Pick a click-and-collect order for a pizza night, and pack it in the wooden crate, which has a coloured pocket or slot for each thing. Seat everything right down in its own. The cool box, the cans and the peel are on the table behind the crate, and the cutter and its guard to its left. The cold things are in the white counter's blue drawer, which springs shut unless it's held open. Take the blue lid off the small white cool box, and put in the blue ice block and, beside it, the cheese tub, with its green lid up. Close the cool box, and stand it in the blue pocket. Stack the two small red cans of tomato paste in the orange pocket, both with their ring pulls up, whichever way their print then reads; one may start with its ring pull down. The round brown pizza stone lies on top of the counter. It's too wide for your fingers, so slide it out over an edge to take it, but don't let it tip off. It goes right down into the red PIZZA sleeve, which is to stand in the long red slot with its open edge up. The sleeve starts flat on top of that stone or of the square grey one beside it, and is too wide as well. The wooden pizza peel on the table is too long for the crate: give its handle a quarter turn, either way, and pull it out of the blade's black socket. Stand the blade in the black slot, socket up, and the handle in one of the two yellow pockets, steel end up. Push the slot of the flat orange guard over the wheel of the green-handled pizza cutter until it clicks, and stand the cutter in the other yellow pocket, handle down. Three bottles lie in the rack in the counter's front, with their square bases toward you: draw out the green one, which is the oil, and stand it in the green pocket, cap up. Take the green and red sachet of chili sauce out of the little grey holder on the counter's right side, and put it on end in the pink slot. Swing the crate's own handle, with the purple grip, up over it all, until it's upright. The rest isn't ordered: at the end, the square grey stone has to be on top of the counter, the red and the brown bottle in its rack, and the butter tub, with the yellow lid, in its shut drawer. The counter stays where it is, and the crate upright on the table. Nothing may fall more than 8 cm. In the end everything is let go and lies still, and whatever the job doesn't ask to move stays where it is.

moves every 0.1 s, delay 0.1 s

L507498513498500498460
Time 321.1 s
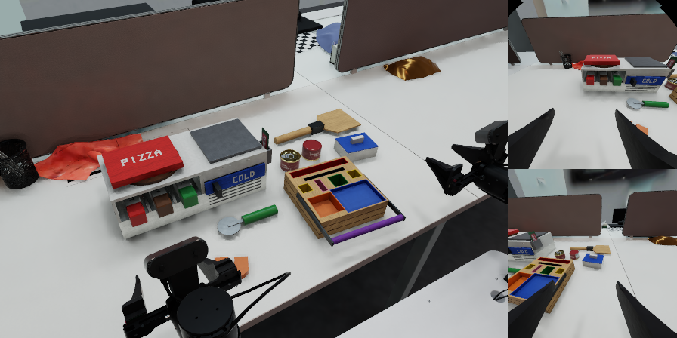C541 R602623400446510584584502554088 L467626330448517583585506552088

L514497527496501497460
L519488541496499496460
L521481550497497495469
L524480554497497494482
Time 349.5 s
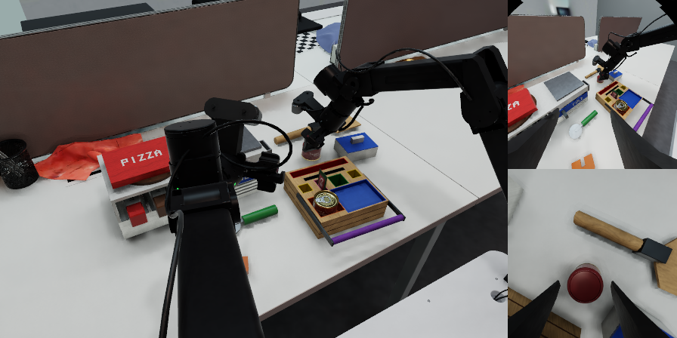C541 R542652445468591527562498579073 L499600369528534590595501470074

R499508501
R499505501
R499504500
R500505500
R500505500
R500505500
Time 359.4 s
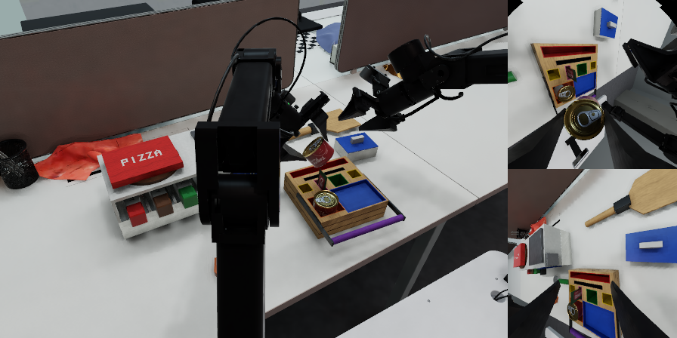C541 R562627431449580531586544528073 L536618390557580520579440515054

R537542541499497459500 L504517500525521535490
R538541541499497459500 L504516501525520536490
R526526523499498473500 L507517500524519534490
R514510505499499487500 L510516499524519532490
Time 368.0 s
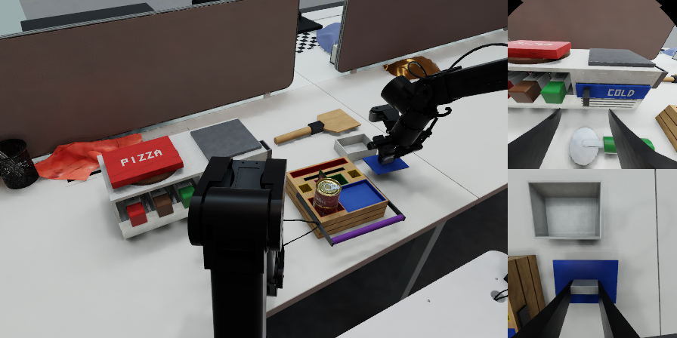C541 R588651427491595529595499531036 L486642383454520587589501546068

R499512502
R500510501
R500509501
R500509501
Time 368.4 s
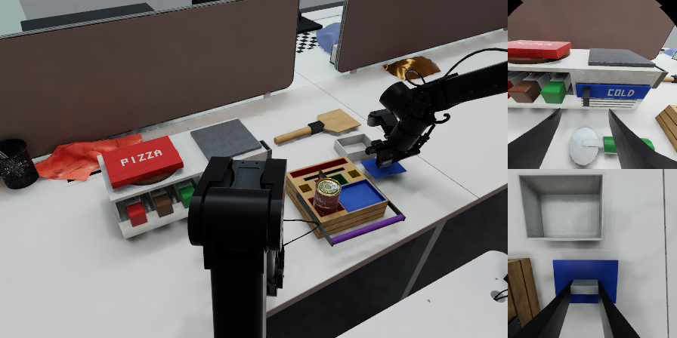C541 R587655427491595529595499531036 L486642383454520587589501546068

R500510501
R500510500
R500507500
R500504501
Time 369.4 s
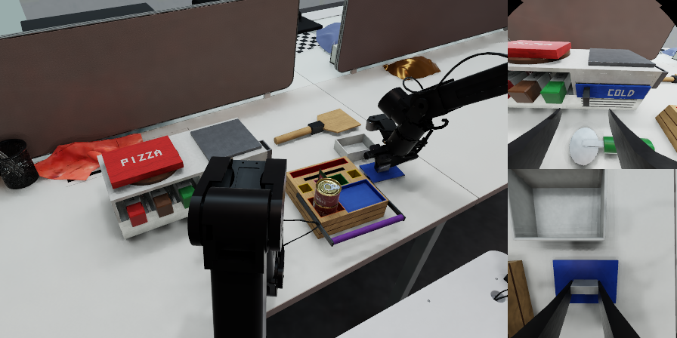C541 R587658427491595529595499531036 L486642383454520587589501546068

hold
hold
R500500500500500500521 L500500500500500500468
R501500500500500500521 L500500500500500500468
R500500500500500500517 L500500500500500500481
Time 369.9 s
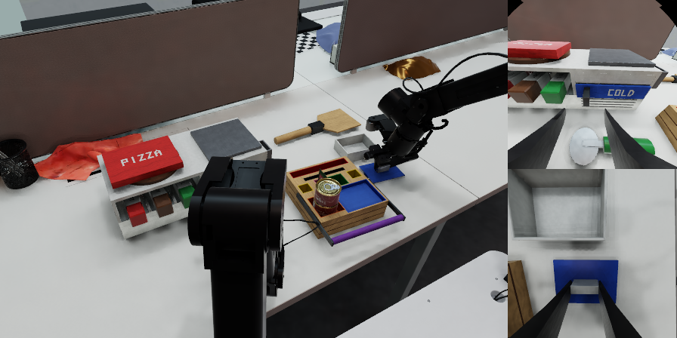C541 R587658427491595529595499531045 L486642383454520587589501546047

hold
hold
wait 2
R501492497 L497501506
R502483494 L493501512
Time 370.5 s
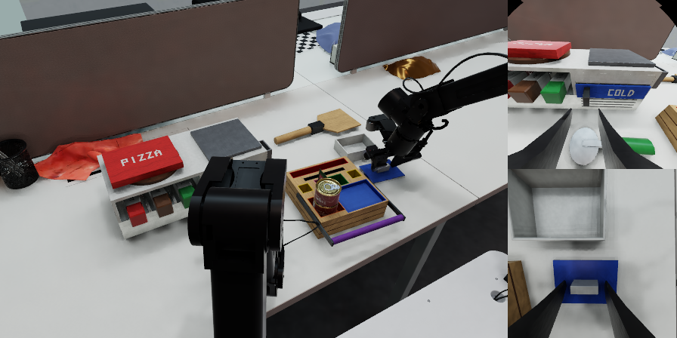C541 R588658427491595529595499531055 L486642384454520587588500547037

R499466491500496500500 L492503517
R496454490501491501500 L494507517
R485448485502483502500 L494508517
R476449481502478503500 L494507517
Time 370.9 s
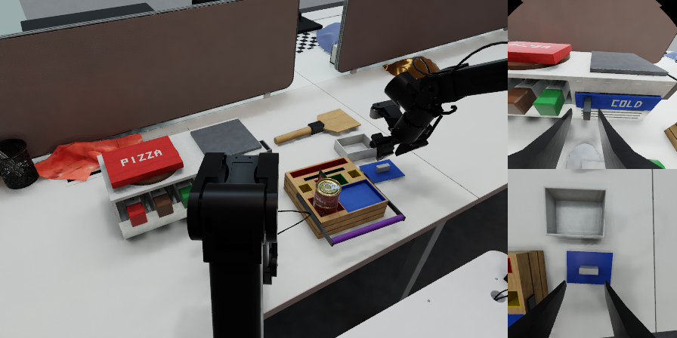C541 R587644425488595530593499538055 L482642389453519586588499548037

R462460474502474504500 L497506511
R454471469503473504500 L501505504
R448481466503474504500 L502504501
R447484467503476504500 L502503501
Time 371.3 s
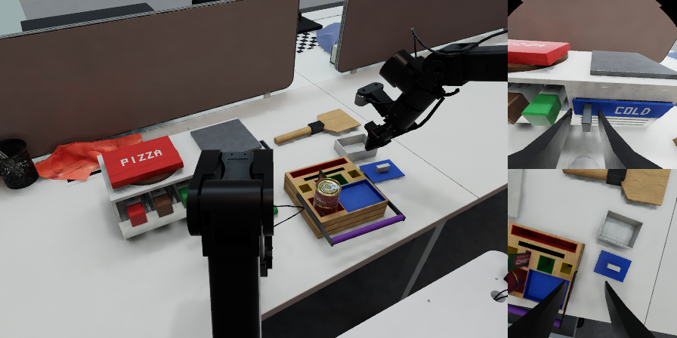C541 R569630414472592527573501569055 L480643393453519586588499548037

R446486468503477504500 L502503501
R445489468503477504500 L502503501
R445489467503477504500 L501503501
R444487468504477504500 L501502501
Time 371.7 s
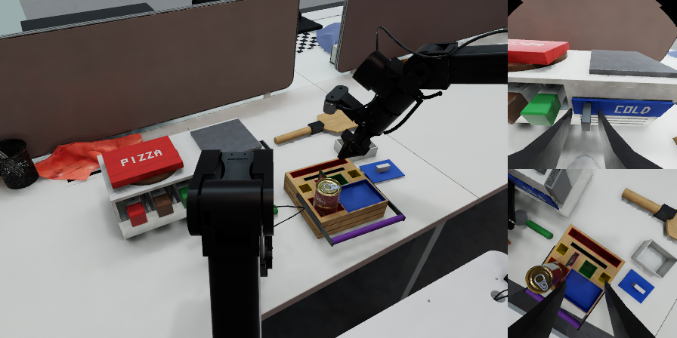C541 R550626403463590522552501585055 L481644393454520586588500547037

R445484469504477505500
R447483469503476504500
R468489480502485503500
R490496491500494501500
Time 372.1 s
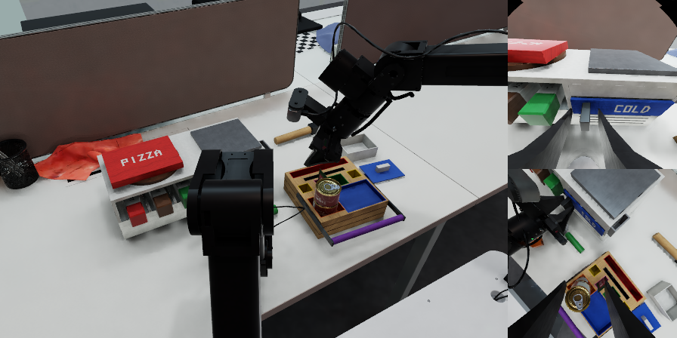C541 R528621391452587513523499597055 L481644393454520587588500547037

hold
hold
R499498500
R499498500
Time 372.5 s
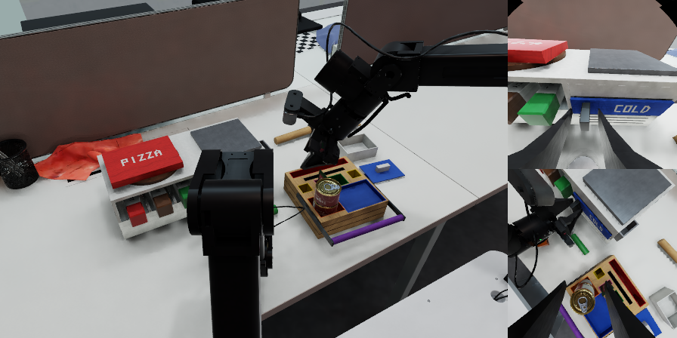C541 R529621391452587512523499597055 L481644393454520587588500547037

hold
hold
hold
L500500500500500501464
L500500500500500501464
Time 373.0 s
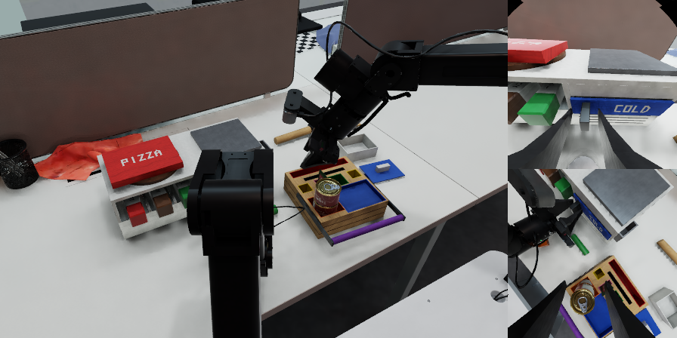C541 R528620391452587513523499597055 L481644393454520587588500547029

L500499500501500500479
L499499500501499500489
L499498500501499500489
L499499500501500500489
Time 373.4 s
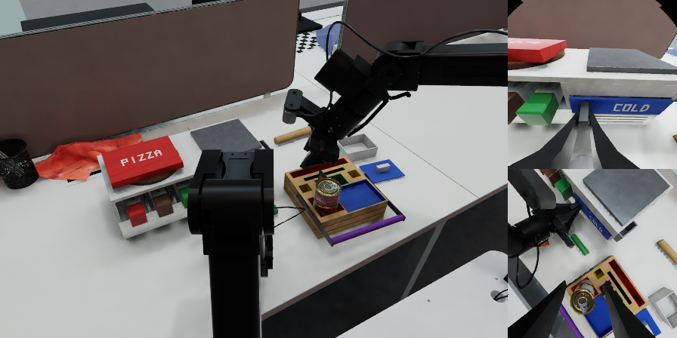C541 R528620391452587513523499597055 L481644393454520587589501546012

L499499500
hold
hold
hold
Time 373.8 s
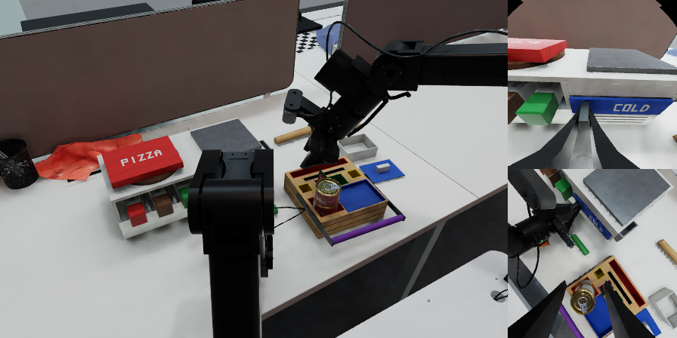C541 R528620391452587512523499597055 L481644393454520587589500546012

L503499494
L507499488
L510500481
L512500477
L513500475
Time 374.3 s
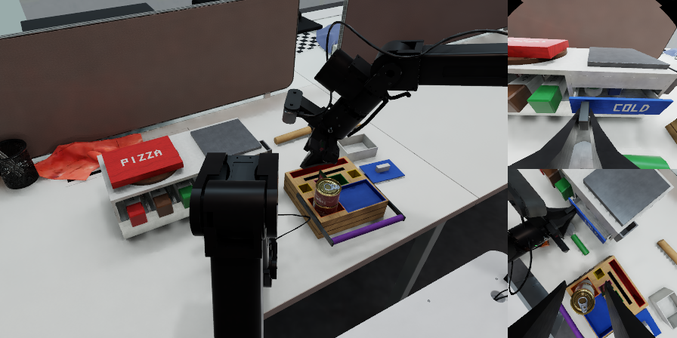C541 R528620391452587512523499597055 L485644387455519587589500546012

L513501475
L511500478
L510500481
L508501484
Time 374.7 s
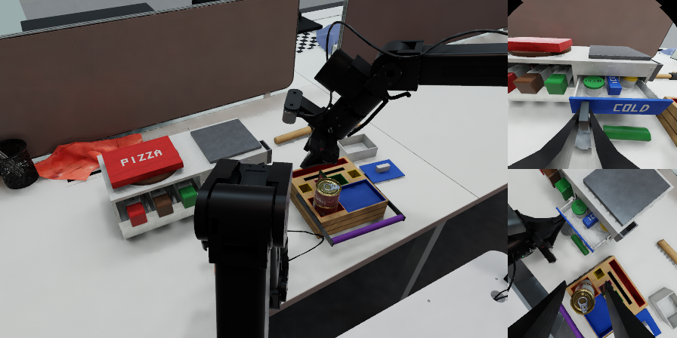C541 R528620391452587512523499597055 L489644379455519587589500546012

L505500490
L504500492
L504500492
L504500492499500500490
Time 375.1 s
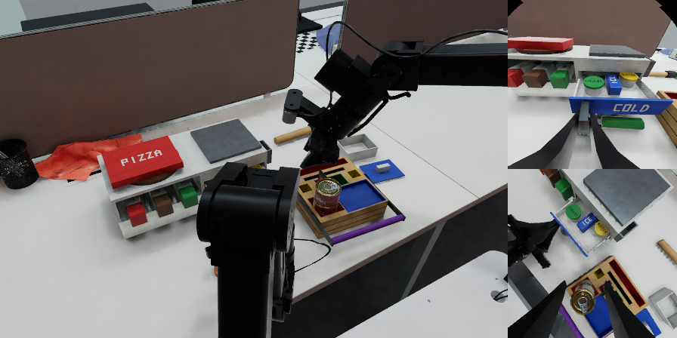C541 R528620391452587512523499597055 L491644374454519587589500546012

L504500492
L504500492
L504500492
L503500493
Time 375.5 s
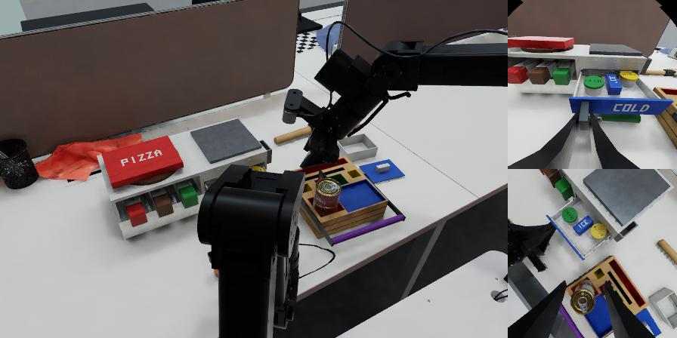C541 R528620391452587512523499597055 L492644372455519587589500546012

L502500496
hold
hold
hold
R488502500498508501477
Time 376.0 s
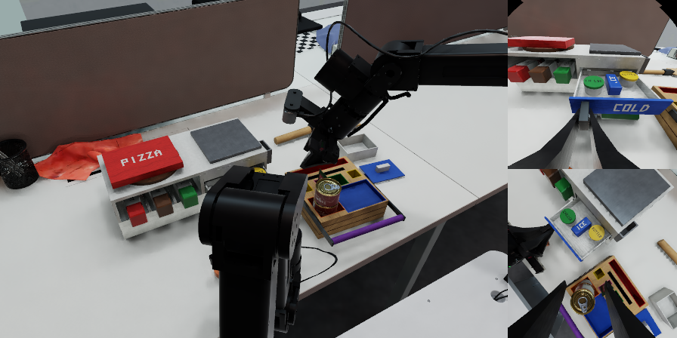C541 R528620391452587512523499597055 L493644371455519587589500546012

R476504500497516502477
R461505500495527503488
R452502501493534504500
R451505502492539504500
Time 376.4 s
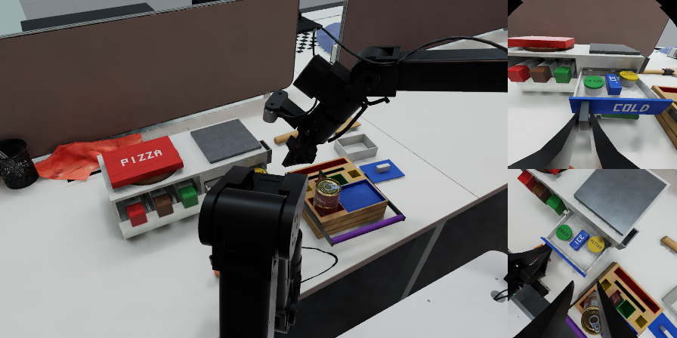C541 R517621391453586519543504590033 L493644371455520587589500546012

R455510502491541504500
R468526502491542503500
R480538502492541503500
R493526504495527501500
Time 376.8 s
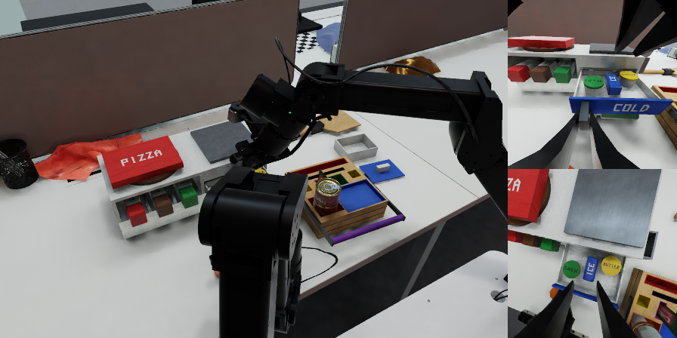C541 R500629390462587531580514559033 L493644371455520587589500546012

R500508504499513501500
R502495503501505501500
R501494504502503501500
R501494504
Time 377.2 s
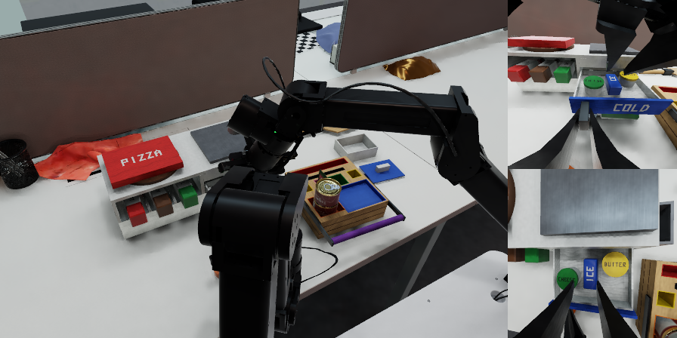C541 R498634390467588533588517544033 L493644371455520587589500546012

R502496503
R501498502
R501498501
hold
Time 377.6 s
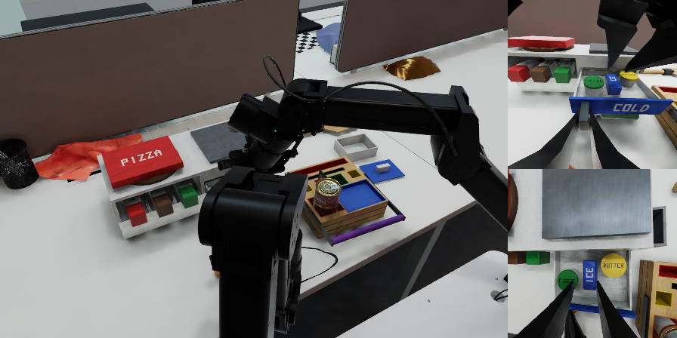C541 R499633391467588535589516544033 L493644371455520587589501546012

hold
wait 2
R500506500
R501512500
R499514499
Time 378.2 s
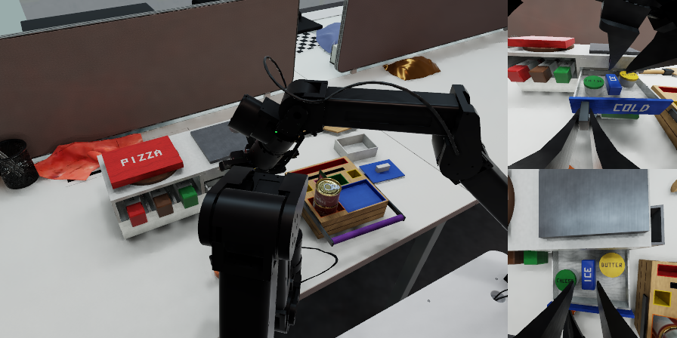C541 R499635391468588535589515543033 L493644371455520587589501546012

R497507500
R497504501
R497505500
R498508500
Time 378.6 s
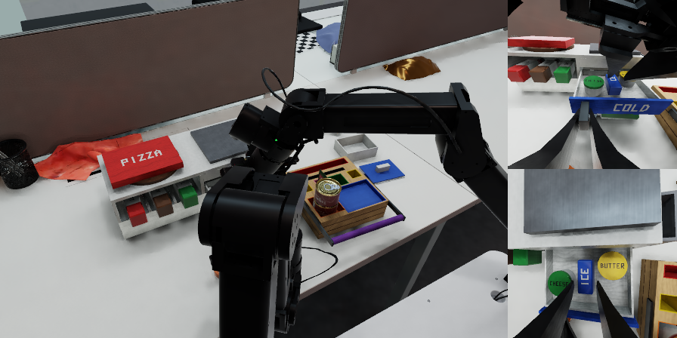C541 R500638391468588535589515543033 L493644371455520587589501546012

R498508500
R498507500
R497505500
R498503501
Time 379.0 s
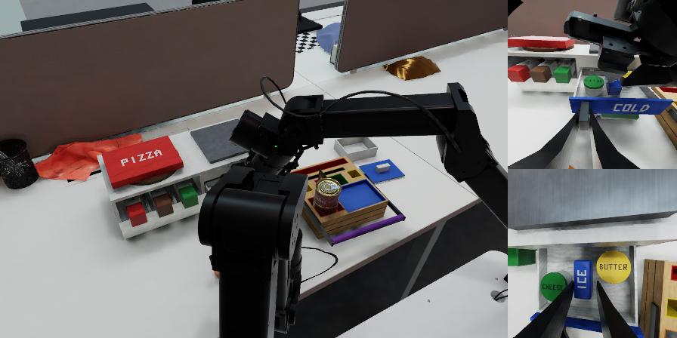C541 R500642391468588535589515543033 L493644371455520587589501546012

R498501501
hold
hold
hold
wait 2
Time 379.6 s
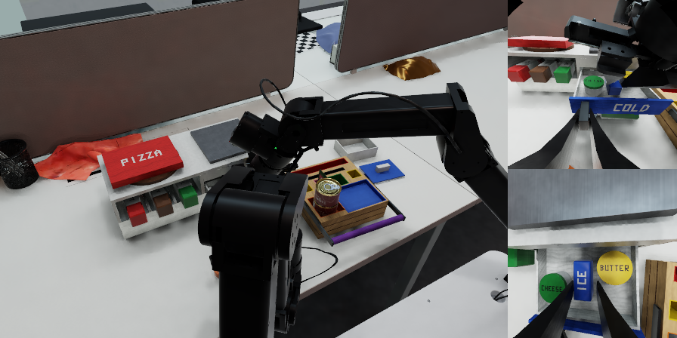C541 R499642391468588535589515543033 L493644371455520587589501546012

hold
R499500500500500500467
R500500499500500500467
R501501499500500500475
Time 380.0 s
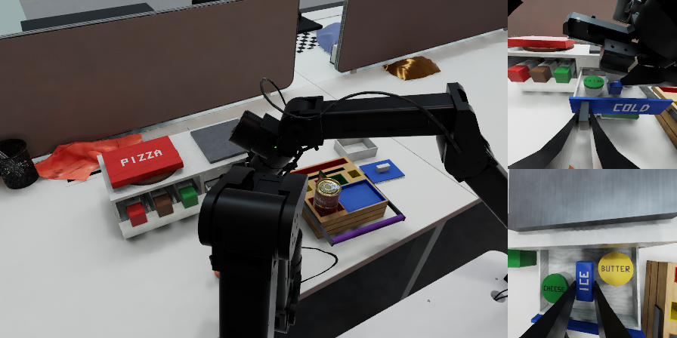C541 R499642391467587536589516543025 L493644371455520587589501546012

R501502500500500500475
R500501500500500500475
hold
hold
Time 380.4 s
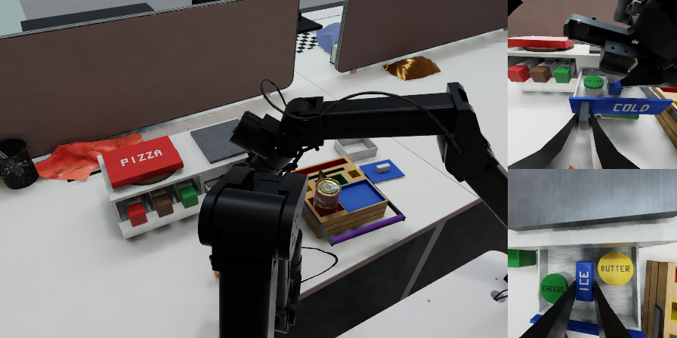C541 R499642391467587536589516543025 L493644371455520587589501546012

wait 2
R503493499500500498490
R505486499500500497490
R511474500500500499490
R516468501500499501490
R532469507500499503490
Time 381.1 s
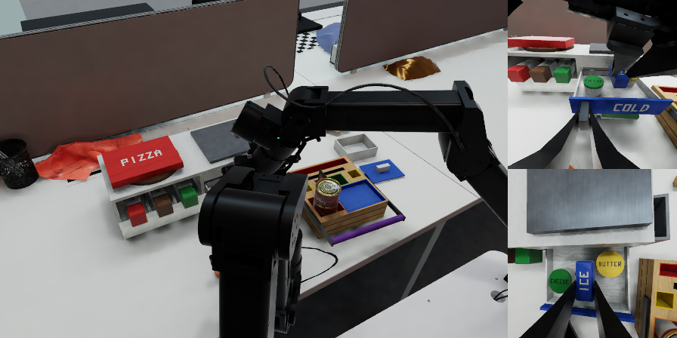C541 R502634390468588535589515543025 L493644371455520587589501546012

R545474513500500504490
R550485524
R548492529500500501490
R547497532
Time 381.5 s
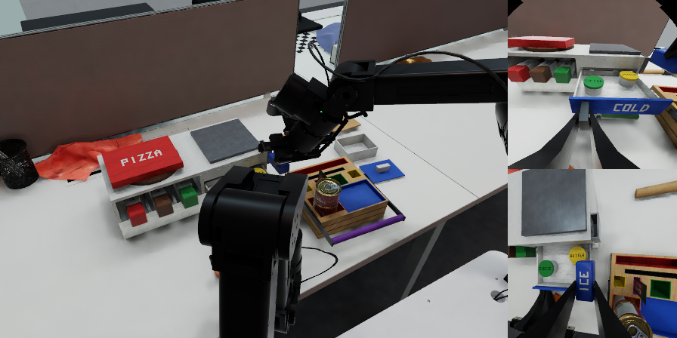C541 R522626399467587536589517541025 L493644371455520587589501546012

R546499533500500501490
R546499534
R545499535501499501490
R545499536501499500490
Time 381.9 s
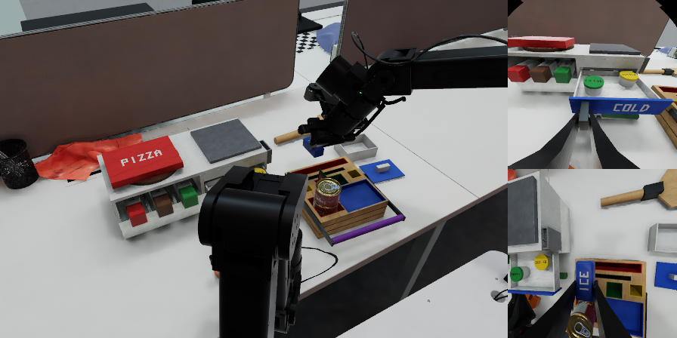C541 R542626412468587537590517539025 L493644371455520587589501546012

R545499535
R544501537501499501490
R542503539501500502490
R535511544502501502490
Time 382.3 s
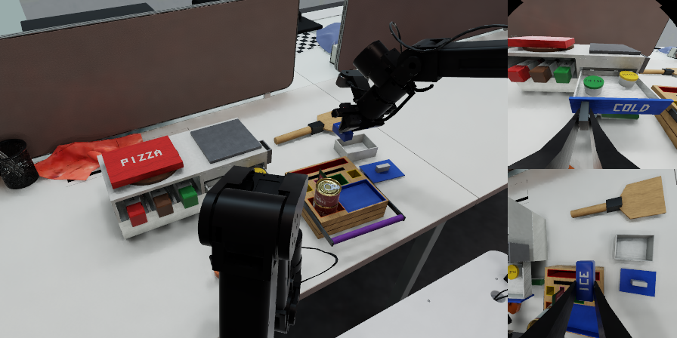C541 R559627426468587538591517537025 L493644371455520587589501546012

R528518547502501501490
R513530543502501501490
R502538536501501501490
R497538519499500500490
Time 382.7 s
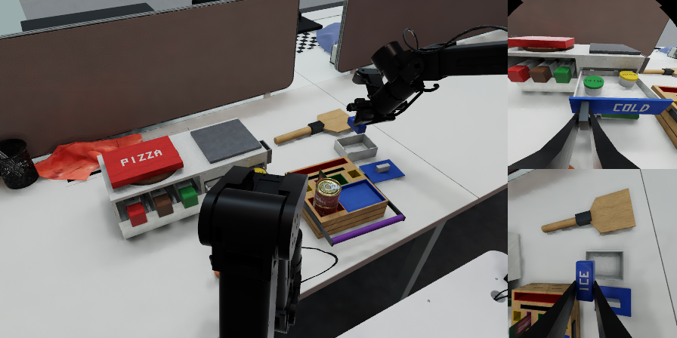C541 R570637445471586542593516532025 L493644371455520587589501546012

R499537504497500499490
R500522498
R499509500
R498501502
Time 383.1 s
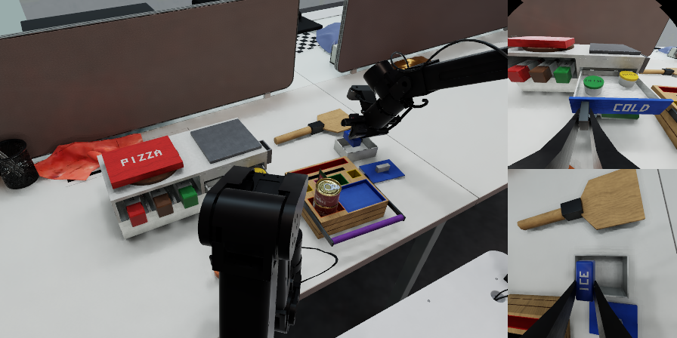C541 R570646445472588539594516531025 L493644371455520587589501546012

R498501501
R498501500
R498502500
R498502500
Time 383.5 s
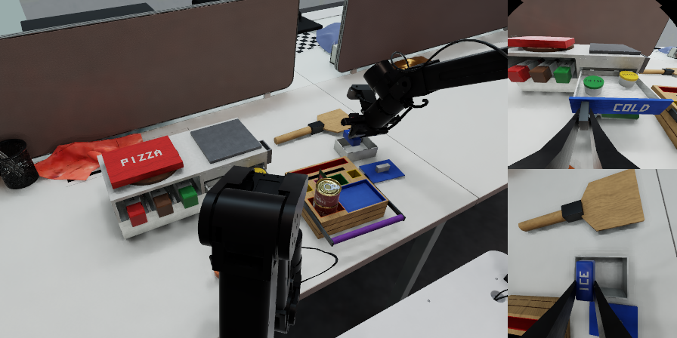C541 R570646445472587540594516531025 L493644371455520587589501546012

R499501500
hold
hold
hold
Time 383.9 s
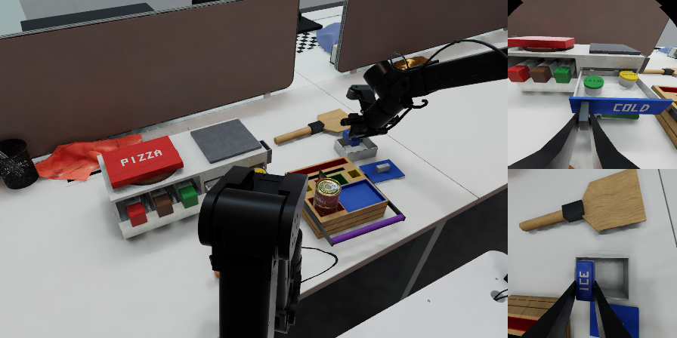C541 R570647445471587539593517531025 L493644371455520587589501546012

R500503500
R501505500498500499490
R500506500
R500506499
R500506499
R500507499
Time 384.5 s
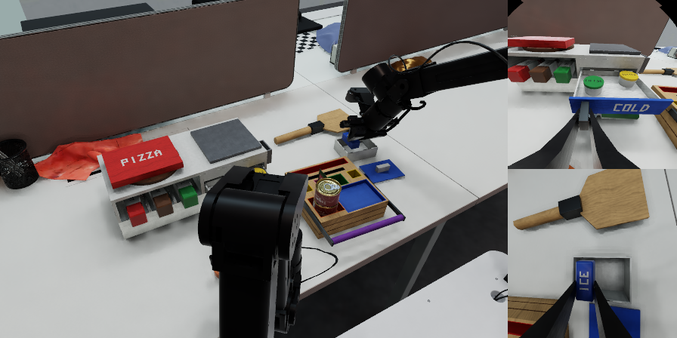C541 R570649445472588538594516531025 L493644371455520587589501546012

R500507499
R500507500
R500508500
R500507500
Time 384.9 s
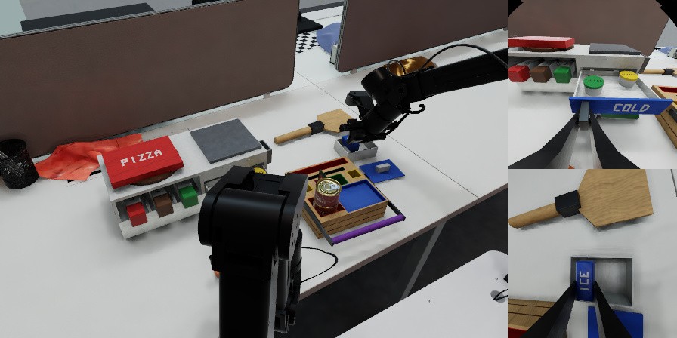C541 R570652445472588538594516531025 L493644371455520587589501546012

R500507500
R500507500
R500507500
R500507500
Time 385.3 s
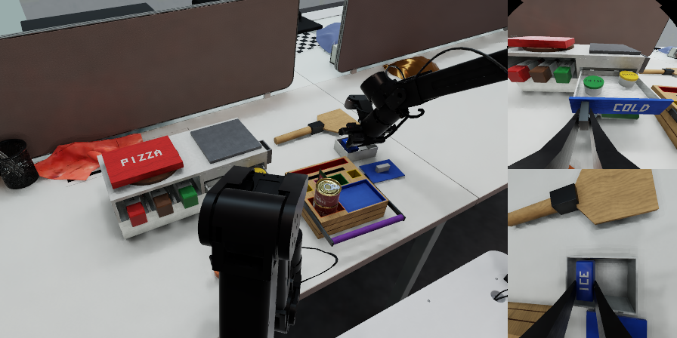C541 R570654445472588538594516531025 L493644371455520587589501546012

R500508500
R500507500
R500504500
R500502500
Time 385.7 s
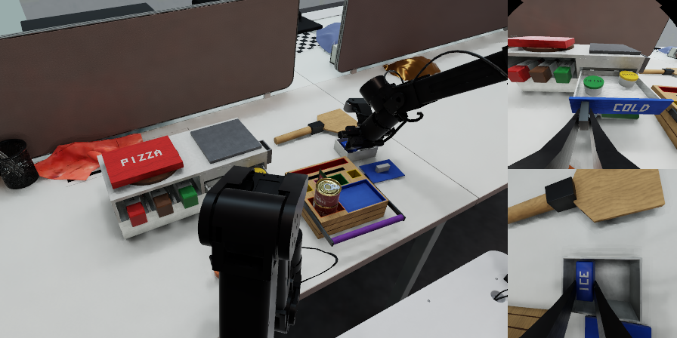C541 R570656445472588538594516531025 L493644371455520587589501546012

R501502499
R501502499
R501502499
R501502499
R501502499
R501502499
hold
R501501499
R501501499
hold
R501501499
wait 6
R500501499500500499514
R501501499500500499506
